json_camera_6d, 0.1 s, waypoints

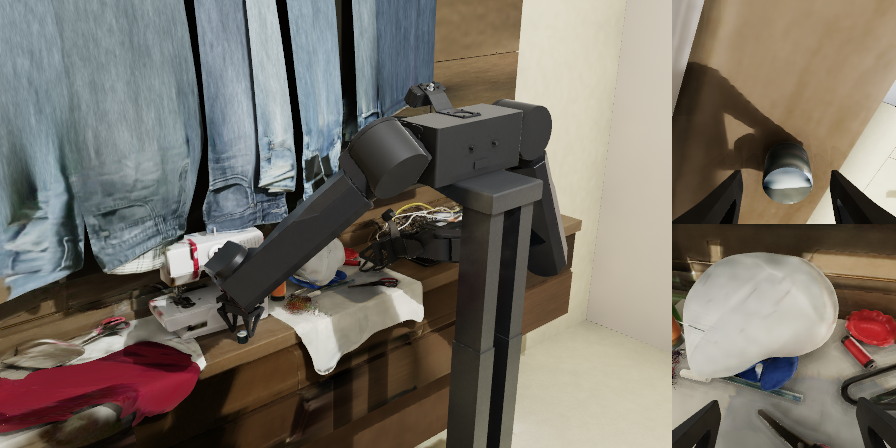R 99 73 2089, -77 13 63, 58 -29 77, 81. L -230 261 1845, 1 93 37, 87 17 -46, 51. Camera 906, 0 -94 -34
{"right": {"position": [0.099, 0.073, 2.089], "rotation": [-0.279, -0.949, -0.145, 0.577, -0.286, 0.765], "gripper": 0.081}, "left": {"position": [-0.230, 0.261, 1.845], "rotation": [0.492, -0.326, 0.807, 0.871, 0.170, -0.462], "gripper": 0.051}}

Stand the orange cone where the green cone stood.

{"right": {"position": [0.099, 0.073, 2.089], "rotation": [-0.282, -0.949, -0.139, 0.573, -0.283, 0.769], "gripper": 0.082}, "left": {"position": [-0.229, 0.243, 1.838], "rotation": [0.491, -0.328, 0.807, 0.871, 0.169, -0.461], "gripper": 0.052}}
